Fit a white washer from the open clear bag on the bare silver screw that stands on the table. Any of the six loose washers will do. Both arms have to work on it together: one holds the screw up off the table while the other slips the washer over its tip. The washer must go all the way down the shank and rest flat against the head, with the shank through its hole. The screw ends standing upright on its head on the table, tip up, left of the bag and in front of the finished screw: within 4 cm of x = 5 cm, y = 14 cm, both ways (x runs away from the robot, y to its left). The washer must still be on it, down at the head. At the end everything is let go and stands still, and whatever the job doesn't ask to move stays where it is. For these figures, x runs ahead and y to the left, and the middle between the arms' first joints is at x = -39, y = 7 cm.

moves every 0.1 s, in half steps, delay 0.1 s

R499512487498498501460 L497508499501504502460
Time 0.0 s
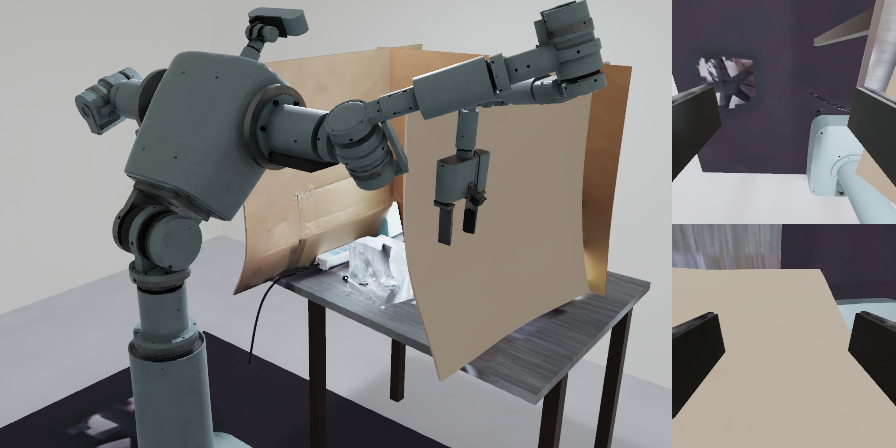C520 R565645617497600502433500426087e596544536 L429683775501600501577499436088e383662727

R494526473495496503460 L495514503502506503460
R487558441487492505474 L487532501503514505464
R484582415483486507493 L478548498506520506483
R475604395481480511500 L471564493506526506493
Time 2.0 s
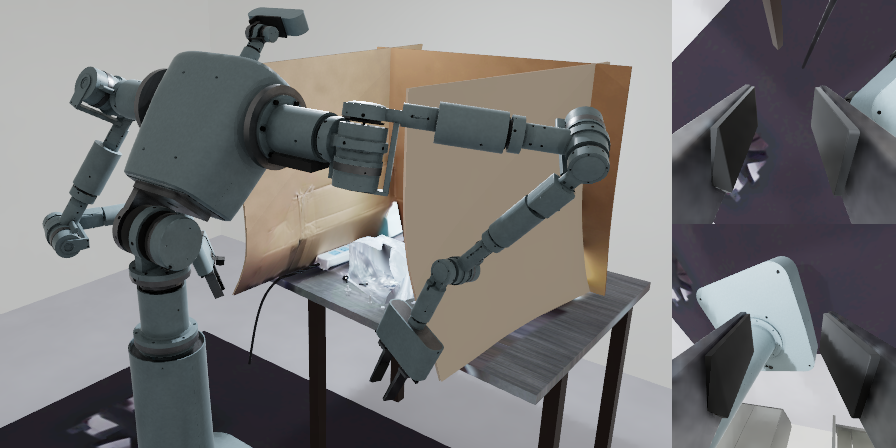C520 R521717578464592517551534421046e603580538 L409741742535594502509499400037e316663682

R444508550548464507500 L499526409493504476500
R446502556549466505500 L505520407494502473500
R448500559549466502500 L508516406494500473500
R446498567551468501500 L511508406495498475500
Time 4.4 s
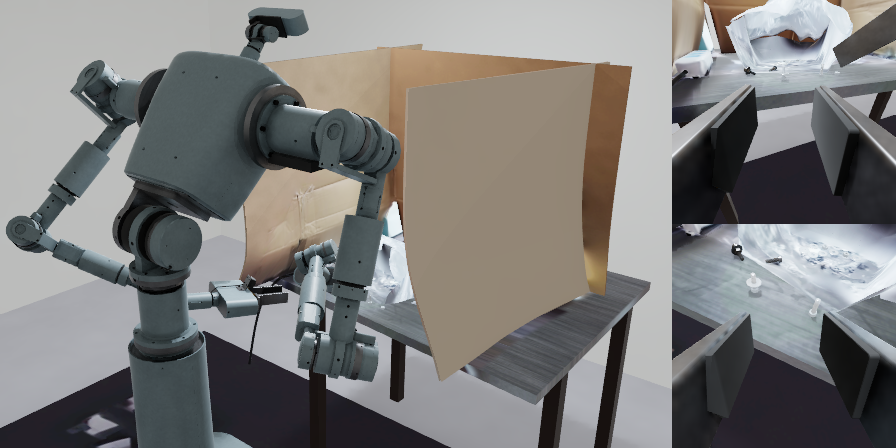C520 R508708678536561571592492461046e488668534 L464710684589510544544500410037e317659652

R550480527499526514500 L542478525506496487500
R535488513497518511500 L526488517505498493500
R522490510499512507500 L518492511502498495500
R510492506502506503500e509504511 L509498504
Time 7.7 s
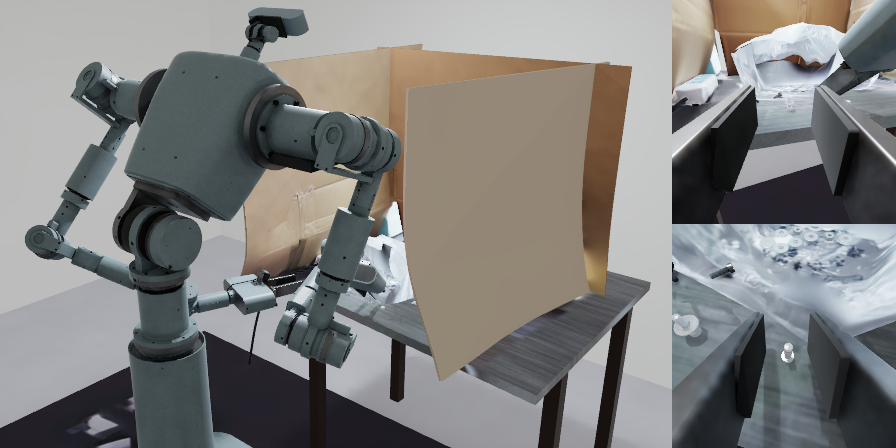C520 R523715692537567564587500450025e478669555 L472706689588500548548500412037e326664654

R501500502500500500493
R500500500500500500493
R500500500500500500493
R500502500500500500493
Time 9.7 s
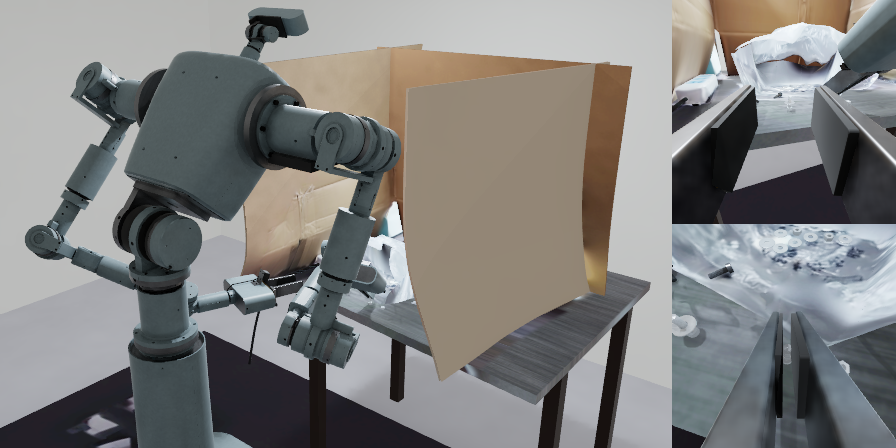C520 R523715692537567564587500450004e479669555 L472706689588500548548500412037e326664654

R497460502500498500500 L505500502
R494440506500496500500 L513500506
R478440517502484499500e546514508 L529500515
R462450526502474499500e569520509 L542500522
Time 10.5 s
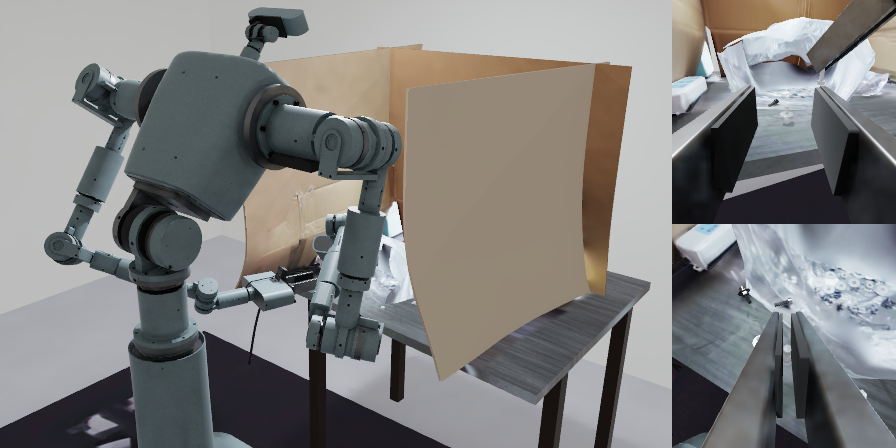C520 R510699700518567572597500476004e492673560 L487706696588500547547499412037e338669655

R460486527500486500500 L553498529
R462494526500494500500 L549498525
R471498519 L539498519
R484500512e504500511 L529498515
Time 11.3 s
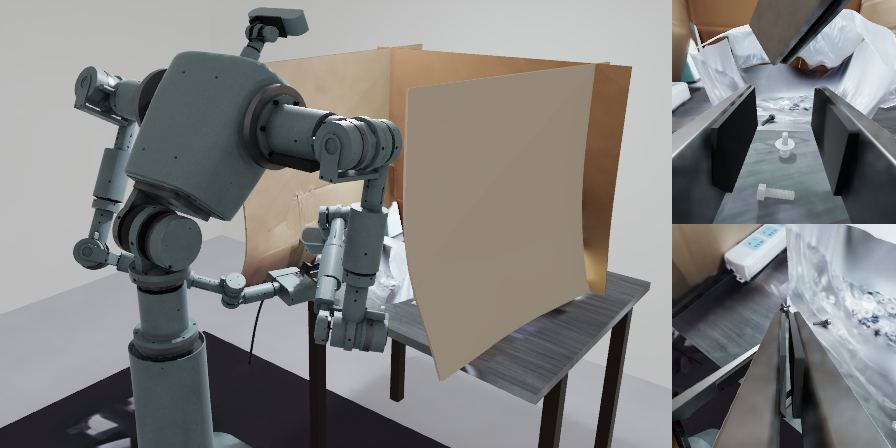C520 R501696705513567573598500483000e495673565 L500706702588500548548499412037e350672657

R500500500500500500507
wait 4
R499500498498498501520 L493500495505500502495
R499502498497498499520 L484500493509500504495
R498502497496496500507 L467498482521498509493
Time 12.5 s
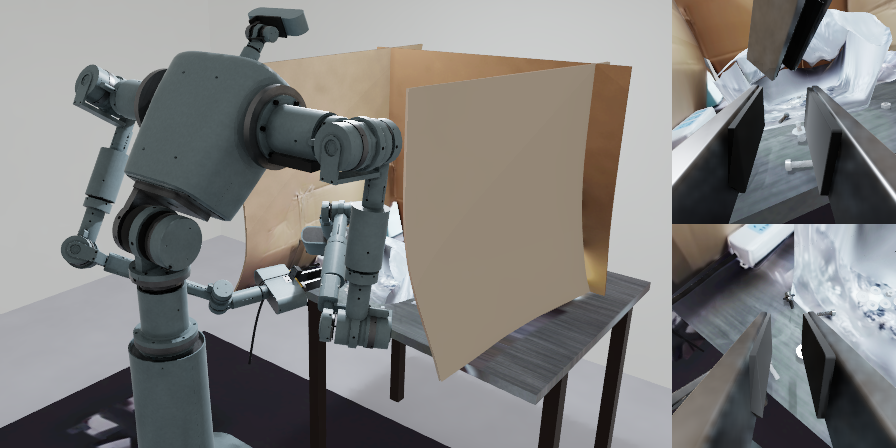C520 R500697704508572568599500489020e498673569 L490704696587495549547538420027e343669652

R497504490488490500500 L464500470564494528500
R495504491487490501500 L468500472565494525500
R494504494487490501500 L471502473564496528500
R494504494488490500500 L473500476565496530500
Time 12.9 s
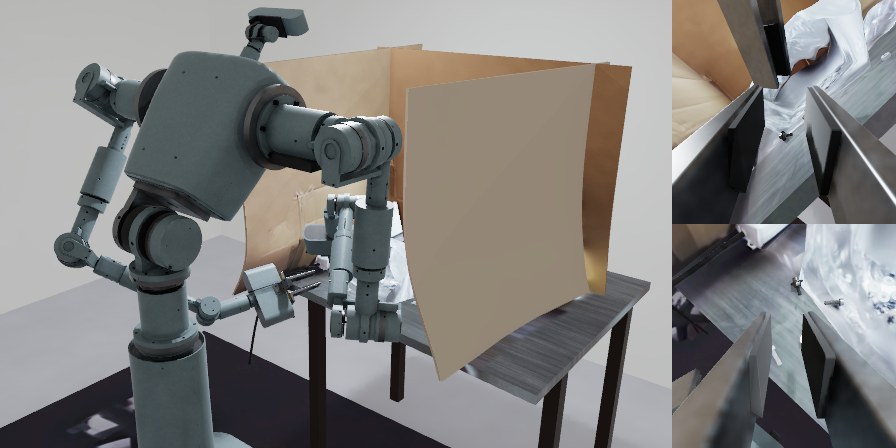C520 R499699702504578562600499495020e503673573 L484704691587489548539576447027e341667647

R493504492488490500500 L471500477566496527500
R493504492489490501500 L474502478560496525500
R494502494489492501500e528496525 L476502479555496524500
R497502495491494500500e527496524 L481500483545496518500e487496498
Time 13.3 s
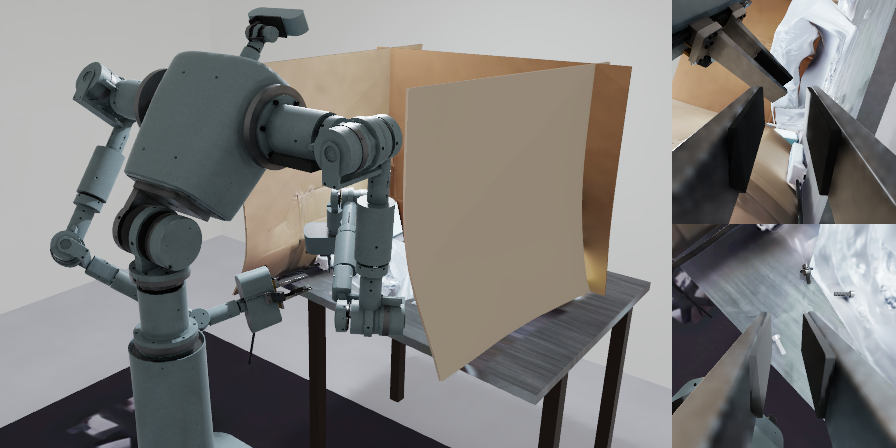C520 R497700700499583555600500502020e506672578 L478704686588484544520598496027e338664643

R498502497493494499500 L485502486536496514500e488498502
R500502496496496500500 L490500490524498509500
R499500498497496499500 L494500494513500506500
L496500498506500503500
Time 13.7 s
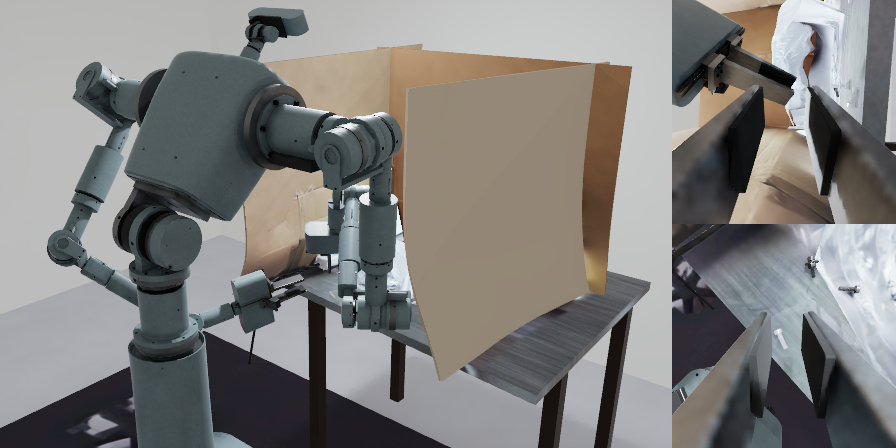C520 R497700699498585552600500504020e508672580 L475704684589483543512598515027e337664643

hold
hold
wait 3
R505506502496498498500e496498509
R515522506486492492500e486492531
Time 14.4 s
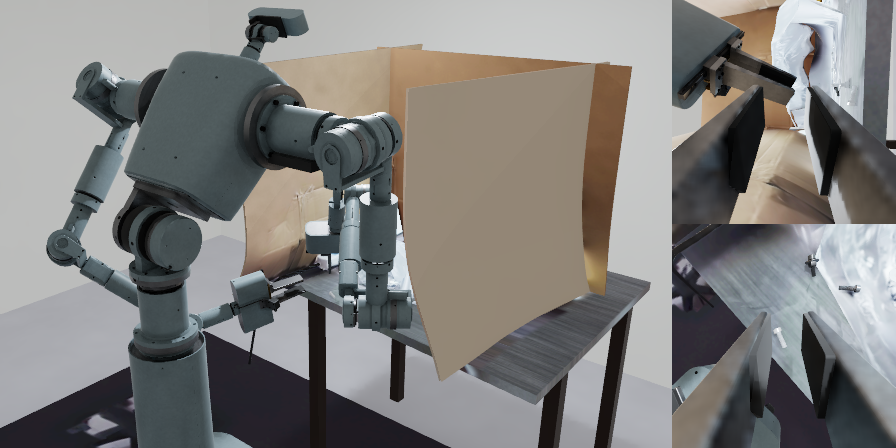C520 R497701699498586551600499506020e507671583 L475704684589483543511598516027e336664642

R522536510476486486500e473484557
R519544510467478487500e463476576
R508542502462470489500e457466586
R493530495459466493500e455460587
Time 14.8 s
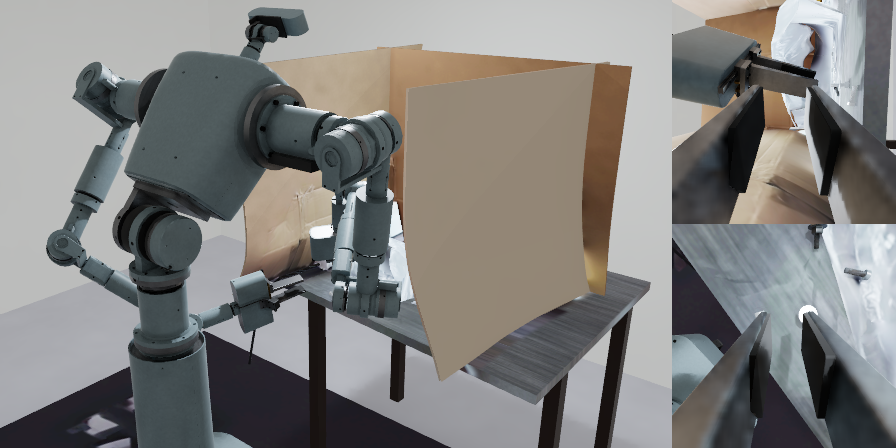C520 R501709700501595532597492521020e503668593 L475704684589483543511598516027e336664642

R479518491462468498500e459458581
R474508491471472502500e467464563
R480500493483482503500e480476537
R490498499494494501500e493490516
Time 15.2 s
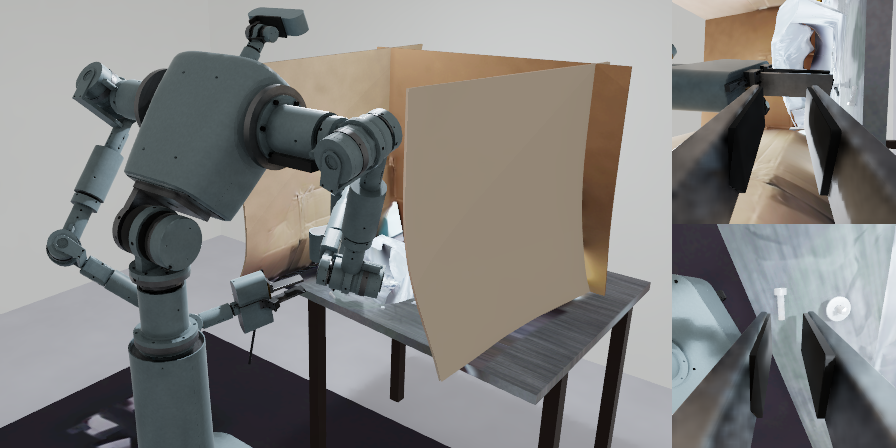C520 R497713697497600507590499544020e495661607 L475704684589483543511598516027e336664642

hold
hold
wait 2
R502520499496500498500e503498505
R502554499488500495500e503492514
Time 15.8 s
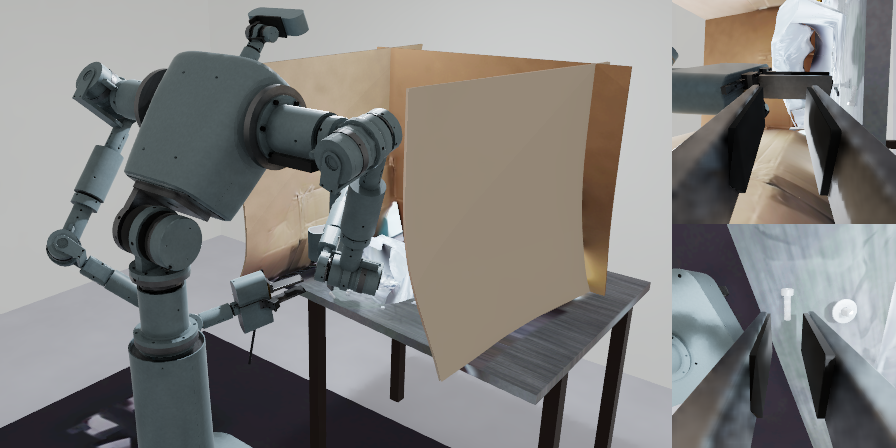C520 R497715697498600505589500545020e495660609 L475704684589483543511598516027e336664642

R503560498487500494500e503490517
R500528500494500497500e502496508
R500504500
hold
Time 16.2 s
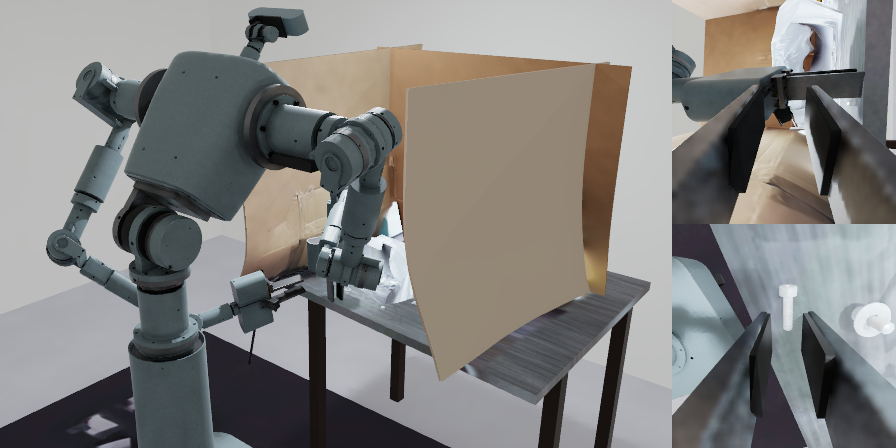C520 R498722697500600499589500545020e495659611 L475704684589483543511598516027e336664642

hold
hold
R500502500500500500495
R500500500500500500495
R499500498500500500493
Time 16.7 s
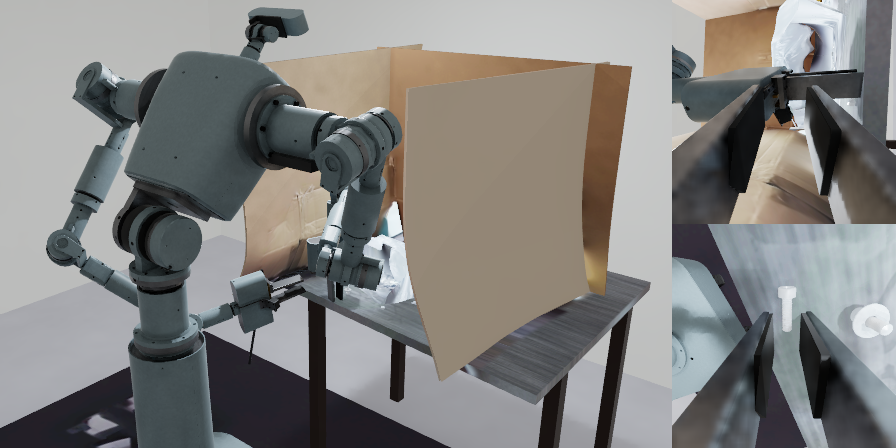C520 R498722697500600500589500545016e495658611 L475704684589483543511598516027e336664642

R500500500500500500494
R500500500500500500495
R500500500500500500495
R500500500500500500495
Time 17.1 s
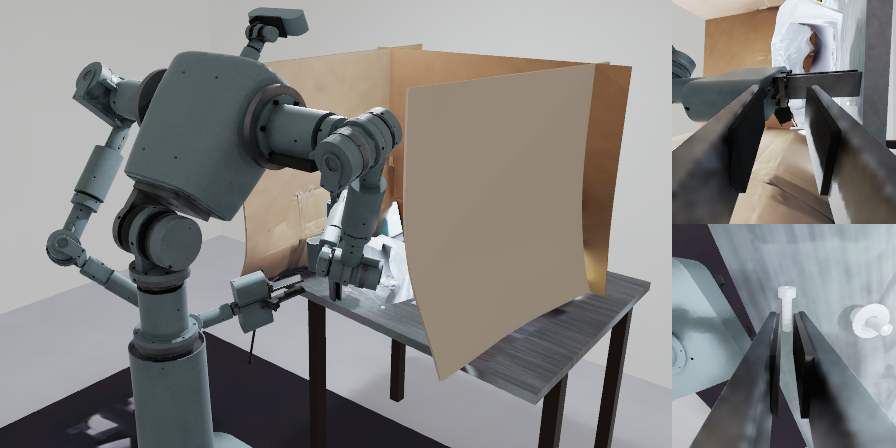C520 R498722697500600500589500545005e495658611 L475704684589483543511598516027e336664642

R500500500500500500495
hold
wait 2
R500500500500500500507
hold
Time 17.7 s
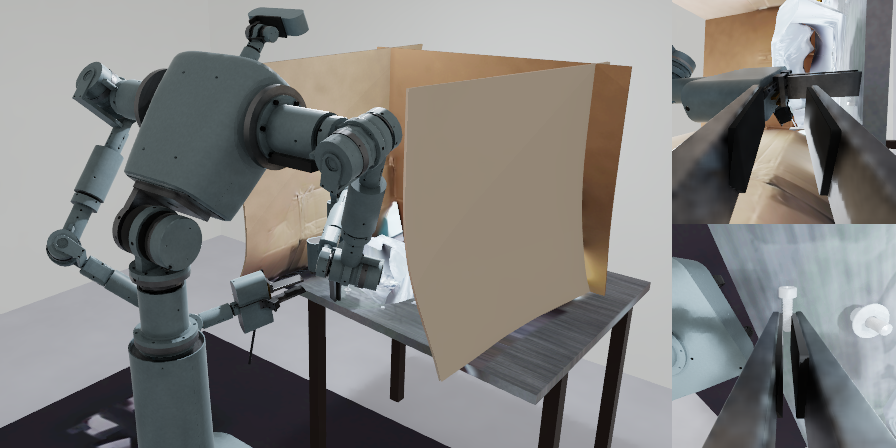C520 R498722697500600500589500545004e495658611 L475704684589483543511598516027e336664642

hold
hold
R506488494e500502496
R519458480e497506490
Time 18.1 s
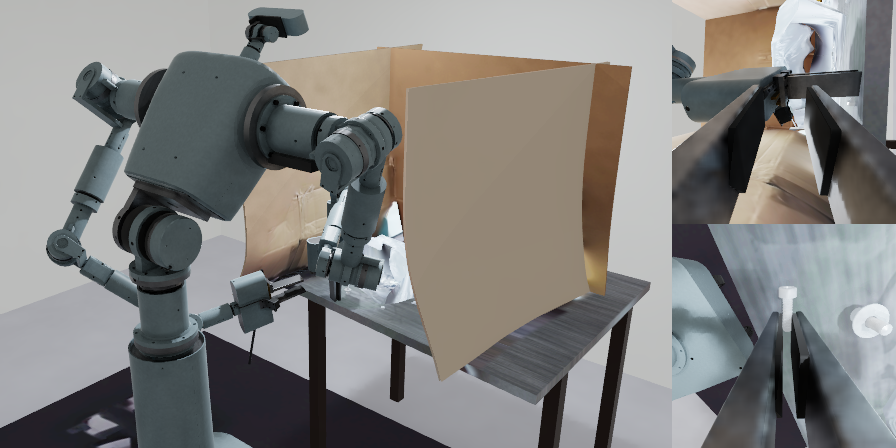C520 R498722697500600499589500545005e495659611 L475704684589483543511598516027e336664642

R529426463e496510484
R533414449e494510481
R529422447e494510481
R520448463e495506487
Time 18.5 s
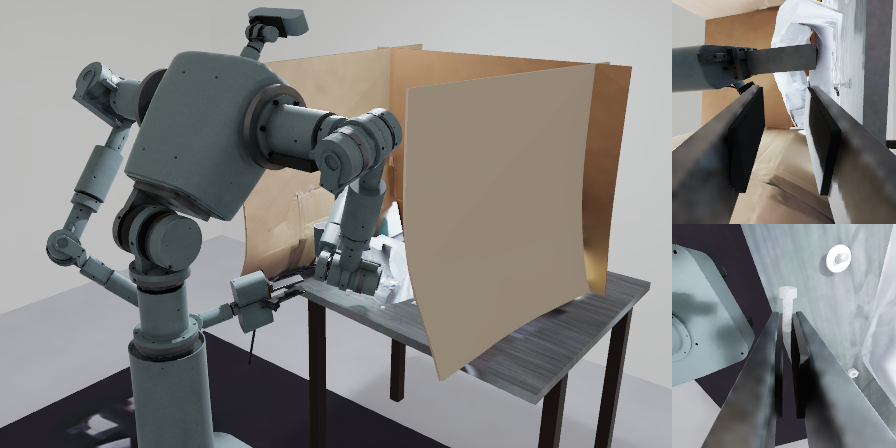C520 R503707688500600499589500545004e494660609 L475704684589483543511598516027e336664642

R508480486e497502495
R502496499
hold
hold
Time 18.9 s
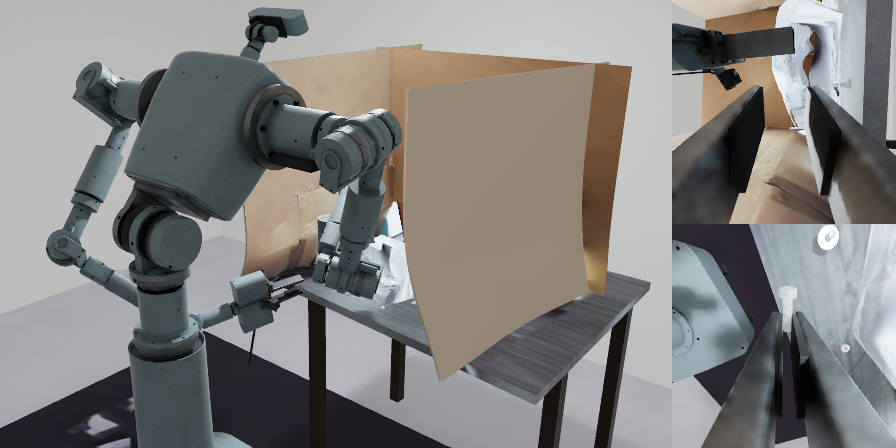C520 R505702685500600500589500545004e494661607 L475704684589483543511598516027e337664643

hold
L508500502
L514500504
L527496512
L542494517
L555492524
L560492525e542520525
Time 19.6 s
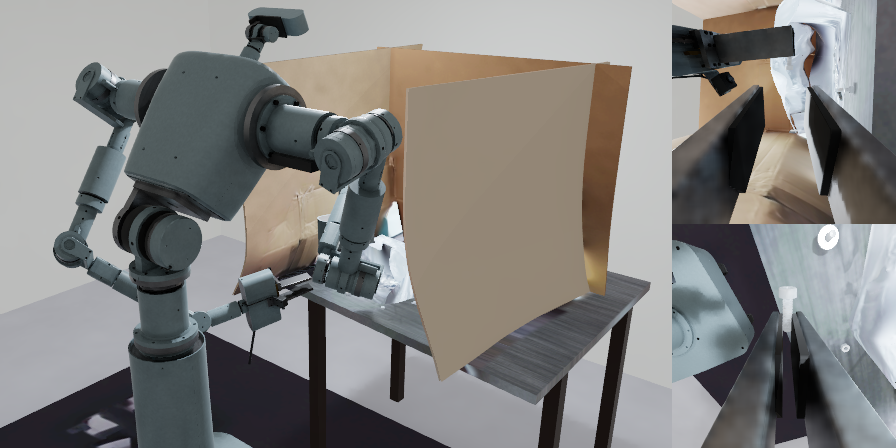C520 R505702685500600500589500545004e494661607 L483703687589483543511598516027e342666644

L558490525e538520527
L554490522
L544492521
L533492518
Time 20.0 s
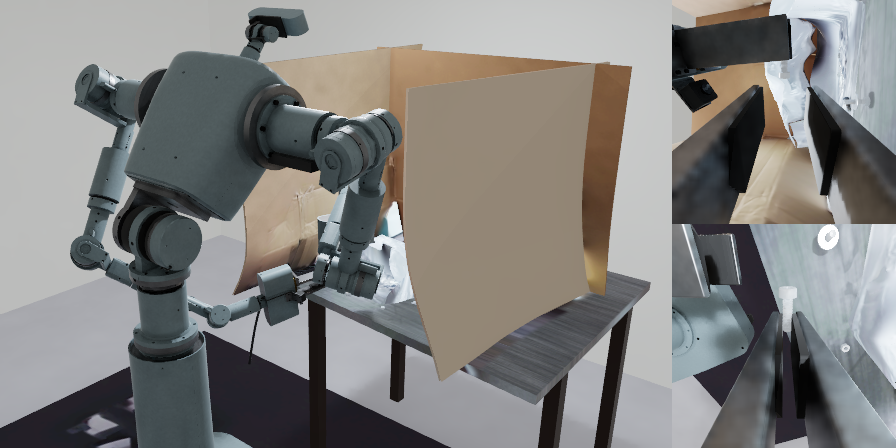C520 R505702685500600500589500545004e494661607 L494702692589483543511598516027e350669648

L522494510
L513496506e505508520
L506498503e498506517
hold
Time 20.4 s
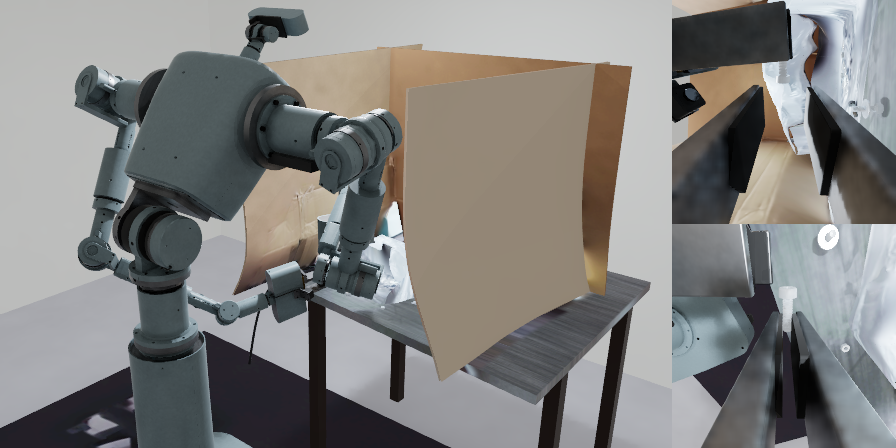C520 R505702685500600500589500545004e494661607 L497702694589483543511598516027e353670650

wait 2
L504498500
L509498500
L516496500
L519496501
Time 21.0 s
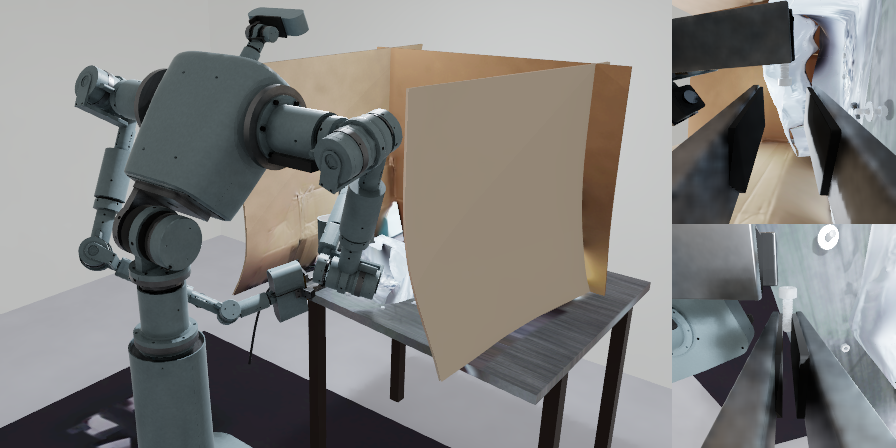C520 R505702685500600500589500545004e494661607 L498701694588483543511598516027e353670651

L518496504e508508518
L515496506e505508525
L508496502500500500495
L503498501500500500495
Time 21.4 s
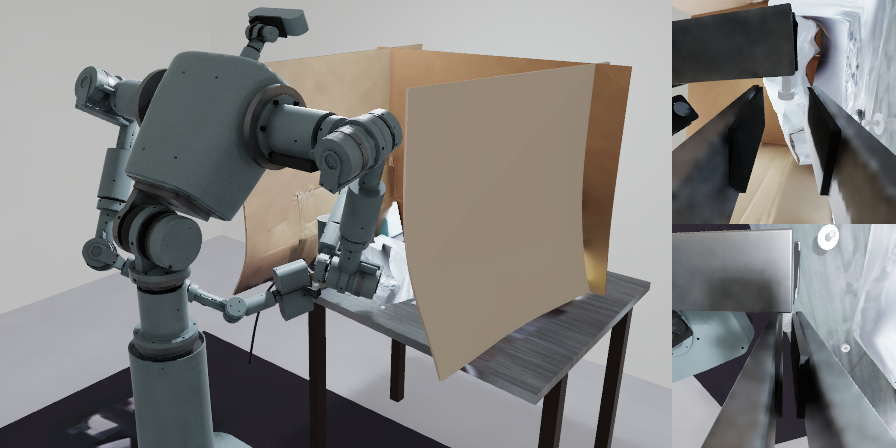C520 R505702685500600500589500545004e494661607 L502700694588483543511598516025e355671653

L500500500500500500489
L500500500500500500489
L500500500500500500491
L500500500500500500493
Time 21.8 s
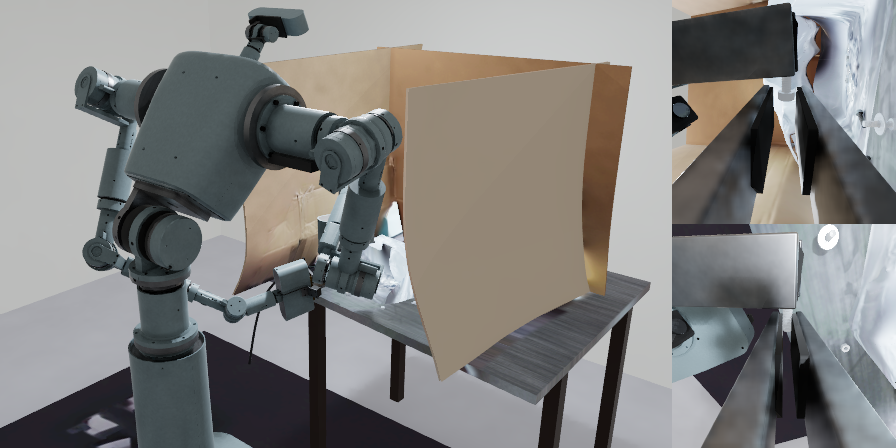C520 R505702685500600500589500545004e494661607 L502700695588483543511598516012e355671653

hold
hold
hold
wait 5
R500500500500500500518
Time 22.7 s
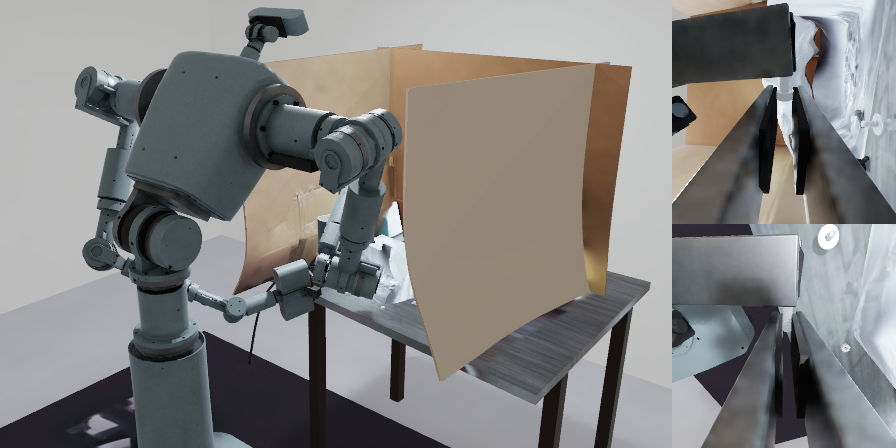C520 R505702685500600500589500545004e494661607 L502700694589483543511598516009e355671653

R500500500500500500518
R500500500500500500506
hold
hold
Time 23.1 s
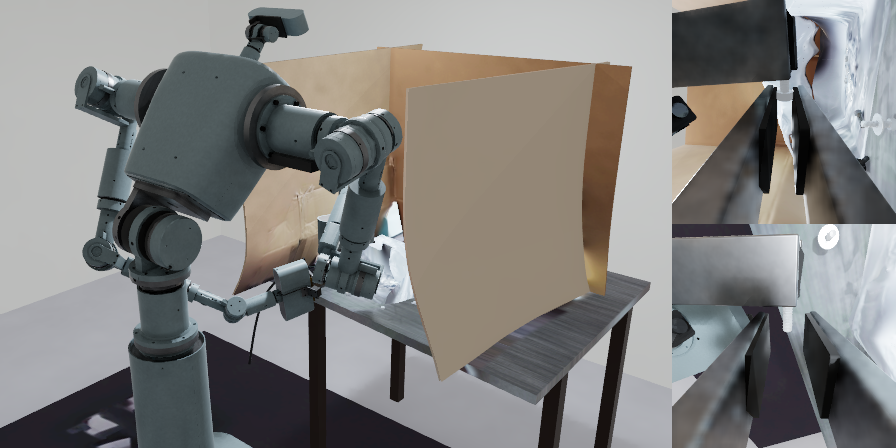C520 R505702685500600500589500545022e494661607 L502700695589483543511598516009e355671654

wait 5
L497500506
L494498513
L490500519488502495500
L489500525475502489500
L494504522459502484500
L500506516447504479500e492506527
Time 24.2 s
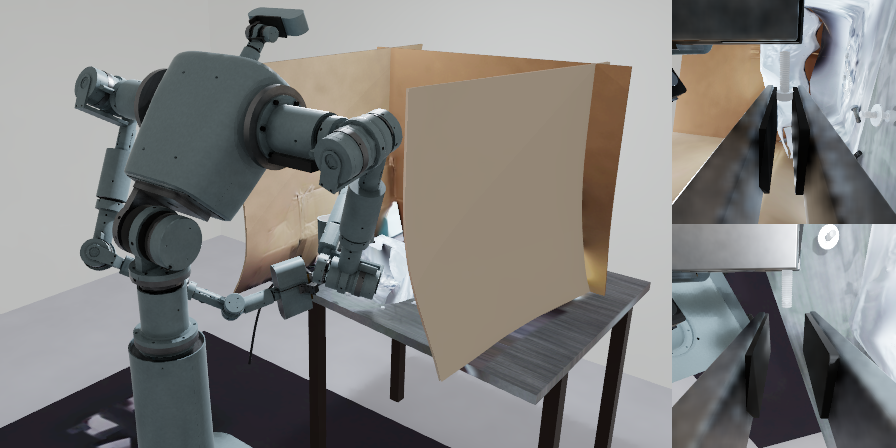C520 R505702685500600500589500545022e494661607 L500701699588484545517599502009e353672656

L501504511443504477500e495508528
L502506508442506475500
L501506506442504475500
L503506505443504477500
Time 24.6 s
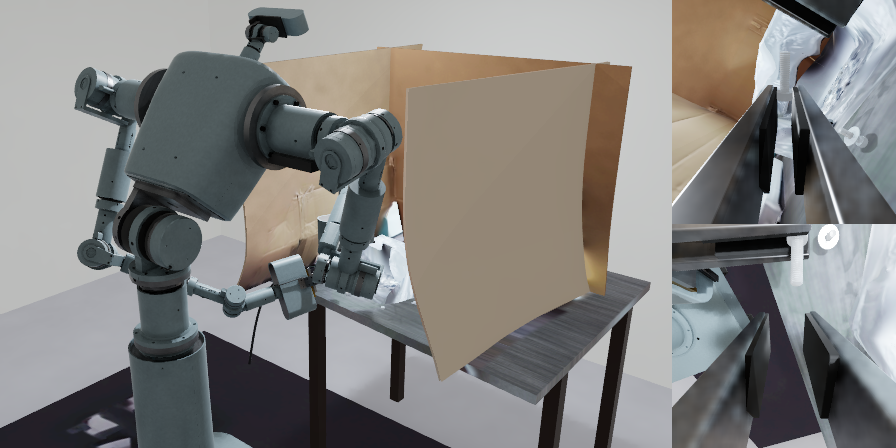C520 R505702685500600500589500545022e494661607 L500702701587489548535583456009e352673661

L503506505443504477500
L504506507442504475500
L504506507442504475500
L505506504443504477500
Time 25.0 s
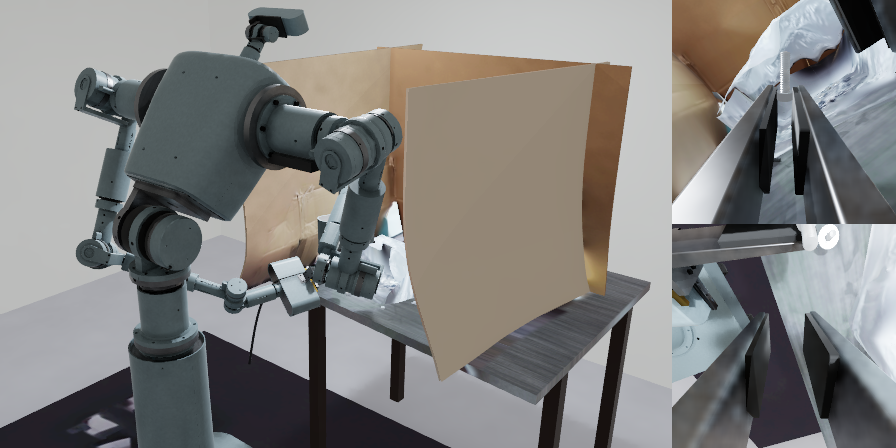C520 R505702685500600500589500545022e494661607 L501704702587494549545553428009e352674663

L503506505449504479500
L503504505451504479500
L503504505461504483500
L502502503470502487500
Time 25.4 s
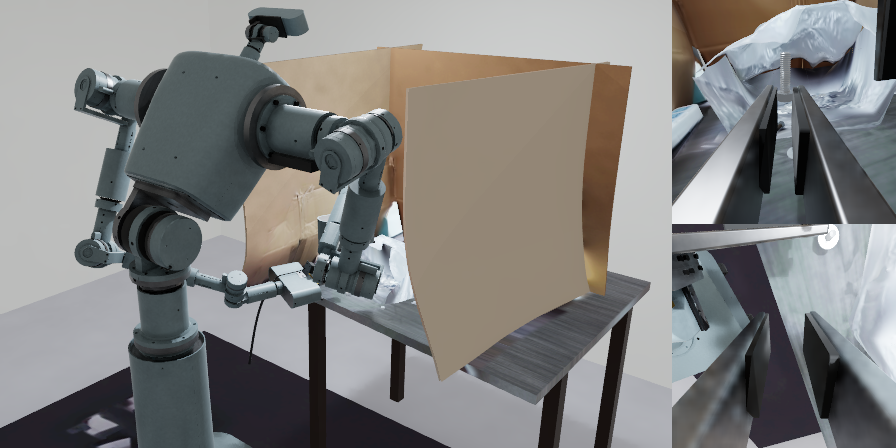C520 R505702685500600500589500545022e494661607 L501705703588499548548515413009e351674666

L501502502480500493500e498500497
L500502500488500495500
L500502500494500497500
hold
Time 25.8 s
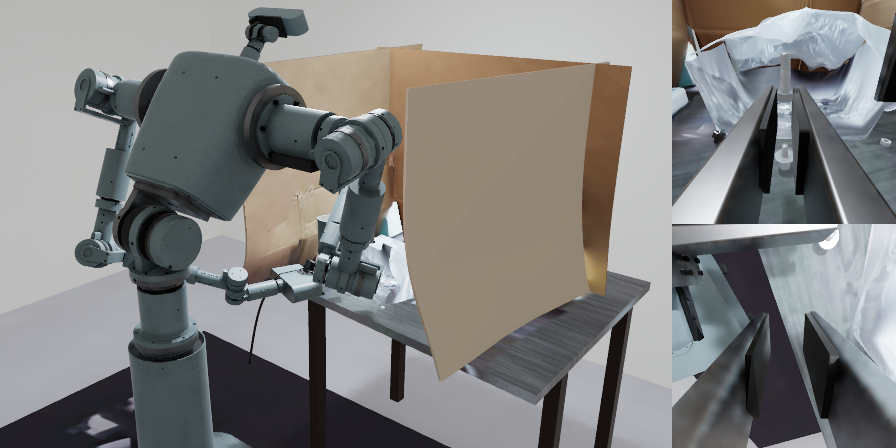C520 R505702685500600500589500545022e494661607 L502704703588500547547500412009e350674667

hold
hold
R501504502502502499500e499502494
R508514507509510495500e495510482
R514524513517522493500e491518464
